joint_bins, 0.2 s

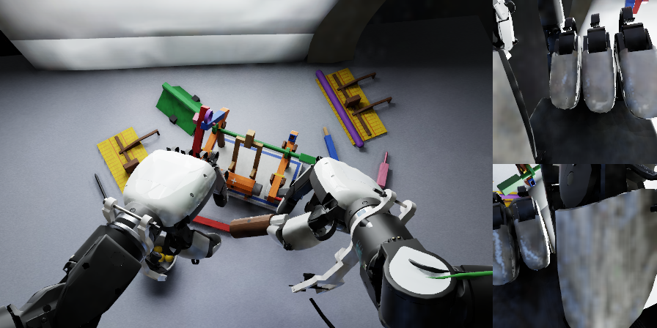R joints -10 -61 21 -62 -76 66, 318 -14 184, 9 79 -60, -85 37 37, 20, tips 23 96 79, 27 53 85, 23 74 8, 40 72 -2, 58 70 -13. L joints 30 -36 23 -61 -29 101, 325 71 193, -11 -75 -65, 97 -22 9, 38, tips 34 -105 70, 36 -45 78, 15 -76 6, 30 -74 -6, 46 -72 -18. Camera 166 40 744, 40 -2 -92, -6 -100 0

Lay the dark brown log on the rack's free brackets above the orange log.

116 132 119 94 131 130 0 128 128 128 128 128 128 128 128 128 128 128 128 128 128 128 128 128 128 128 128 128 116 128 128 128 128 128 128 128 128 128 128 128 128 128 128 128
